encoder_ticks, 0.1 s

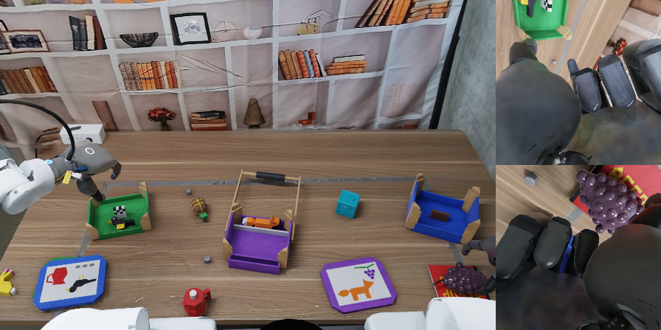R joints -104 -58 41 -89 -34 40 19, 353 -523 81, 0 0 -100, -100 8 0, 93, tips -74 -111 230, -75 -224 228, -28 -136 138, -7 -141 132, 7 -152 120. L joints 62 66 -14 -101 45 -36 -19, 546 383 228, 29 21 -93, 93 -28 23, 50, tips -70 137 222, -70 198 222, -32 148 126, -15 158 120, 5 162 111. Camera -182 47 963, 73 -2 -68, -4 -100 -1
869,1392,2510,1036,1665,2506,2268,93,-74,-111,230,-75,-224,228,-28,-136,138,-7,-141,132,7,-152,120,2754,2801,1890,893,2565,1635,1826,50,-70,137,222,-70,198,222,-32,148,126,-15,158,120,5,162,111

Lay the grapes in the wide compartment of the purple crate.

876,1391,2498,1046,1657,2507,2256,95,-74,-111,230,-75,-224,228,-28,-136,138,-7,-141,132,7,-152,120,2754,2801,1890,893,2565,1635,1826,52,-70,137,222,-70,198,222,-32,148,125,-15,158,120,5,162,111
